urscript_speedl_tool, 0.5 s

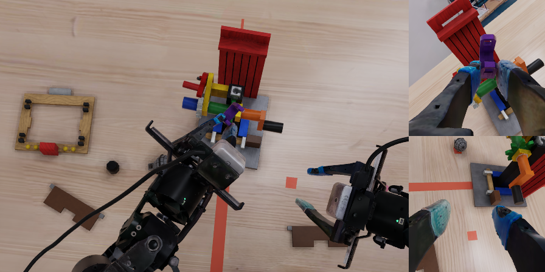R 145 742 183, -76 49 42, 30 -31 90, 38. L 29 692 261, 49 22 84, 73 43 -54, 14. Camera 909, 0 94 33, 100 0 0

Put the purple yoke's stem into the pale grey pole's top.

speedl(in_tool([-0.033, 0.017, 0.054, -0.24, 0.70, -0.24]), a=5) # right
rq_move(149) # right
speedl(in_tool([-0.009, -0.024, 0.081, 0.32, -0.54, -0.81]), a=5) # left
rq_move(255) # left
